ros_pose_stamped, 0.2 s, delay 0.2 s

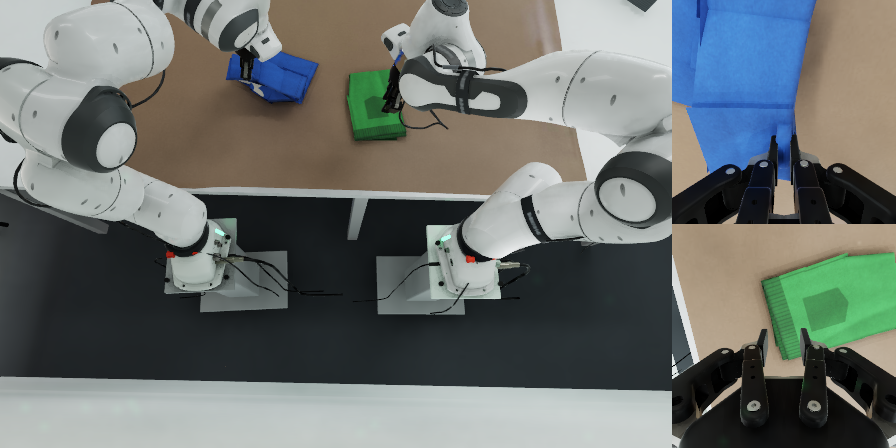R 324 -141 164, 3 21 -98, 99 -12 0, 36. L 424 251 138, 2 24 -97, -100 1 -2, 12. Camera -266 -4 1055, 27 -1 -96, 2 -100 1
right_pose: {position: {x: 0.3244, y: -0.1408, z: 0.1639}, orientation: {x: -0.745, y: -0.659, z: -0.079, w: 0.070}}
right_gripper: {position: 0.0362}
left_pose: {position: {x: 0.4240, y: 0.2510, z: 0.1382}, orientation: {x: -0.700, y: 0.704, z: 0.076, w: 0.092}}
left_gripper: {position: 0.0120}

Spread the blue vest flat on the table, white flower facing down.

right_gripper: {position: 0.0366}
left_pose: {position: {x: 0.4143, y: 0.2472, z: 0.1444}, orientation: {x: -0.697, y: 0.709, z: 0.078, w: 0.072}}
left_gripper: {position: 0.0003}
